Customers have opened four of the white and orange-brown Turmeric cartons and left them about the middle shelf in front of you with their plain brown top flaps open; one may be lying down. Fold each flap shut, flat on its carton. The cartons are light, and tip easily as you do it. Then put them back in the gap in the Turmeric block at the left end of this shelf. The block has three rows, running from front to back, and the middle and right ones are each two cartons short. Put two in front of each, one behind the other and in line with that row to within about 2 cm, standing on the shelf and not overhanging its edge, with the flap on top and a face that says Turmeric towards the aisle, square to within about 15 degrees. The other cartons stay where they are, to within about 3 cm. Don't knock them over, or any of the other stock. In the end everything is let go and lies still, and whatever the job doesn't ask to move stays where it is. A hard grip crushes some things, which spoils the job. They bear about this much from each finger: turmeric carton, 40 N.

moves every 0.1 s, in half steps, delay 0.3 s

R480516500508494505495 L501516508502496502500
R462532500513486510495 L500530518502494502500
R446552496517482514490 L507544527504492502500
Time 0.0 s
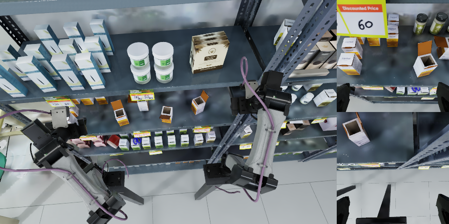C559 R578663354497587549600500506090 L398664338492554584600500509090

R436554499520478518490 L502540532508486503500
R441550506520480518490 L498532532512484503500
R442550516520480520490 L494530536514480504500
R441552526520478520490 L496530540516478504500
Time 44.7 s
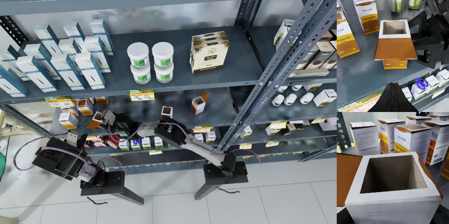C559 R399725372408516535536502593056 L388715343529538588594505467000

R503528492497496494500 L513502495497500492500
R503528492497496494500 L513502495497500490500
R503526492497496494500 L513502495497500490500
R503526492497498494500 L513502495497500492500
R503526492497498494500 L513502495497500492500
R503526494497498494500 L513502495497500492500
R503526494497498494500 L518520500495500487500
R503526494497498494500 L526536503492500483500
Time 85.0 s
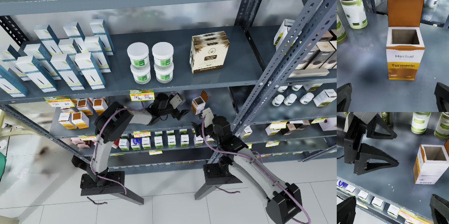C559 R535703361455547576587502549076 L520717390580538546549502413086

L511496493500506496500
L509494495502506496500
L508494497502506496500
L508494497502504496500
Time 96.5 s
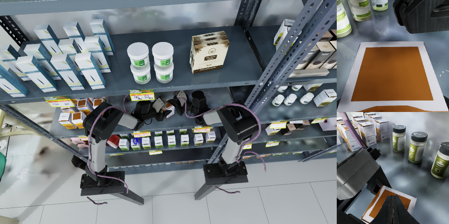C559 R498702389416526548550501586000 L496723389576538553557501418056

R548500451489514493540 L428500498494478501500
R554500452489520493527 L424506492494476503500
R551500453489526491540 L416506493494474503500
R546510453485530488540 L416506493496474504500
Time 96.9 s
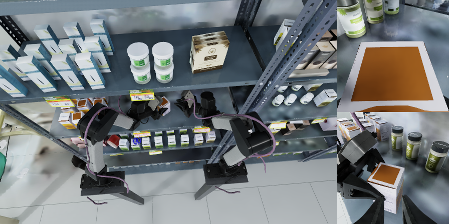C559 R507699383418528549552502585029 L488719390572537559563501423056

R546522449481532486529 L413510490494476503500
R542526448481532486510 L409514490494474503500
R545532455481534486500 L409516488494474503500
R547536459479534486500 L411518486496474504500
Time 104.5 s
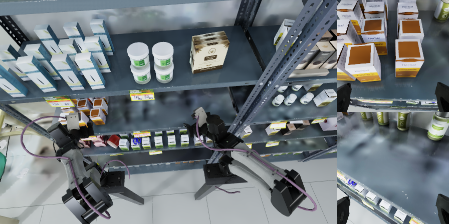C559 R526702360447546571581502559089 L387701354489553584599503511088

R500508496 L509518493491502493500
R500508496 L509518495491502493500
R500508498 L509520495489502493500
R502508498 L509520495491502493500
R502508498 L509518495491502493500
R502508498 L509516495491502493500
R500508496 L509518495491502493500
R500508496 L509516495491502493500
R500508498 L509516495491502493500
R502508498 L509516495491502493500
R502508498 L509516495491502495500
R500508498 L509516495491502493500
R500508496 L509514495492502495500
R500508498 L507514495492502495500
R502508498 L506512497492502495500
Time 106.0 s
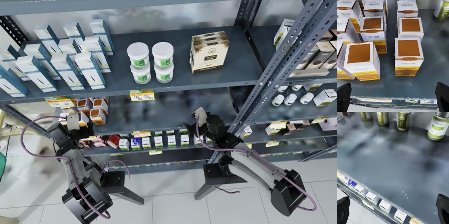C559 R526702360447546572581502559089 L387702354489553584599503511088

done
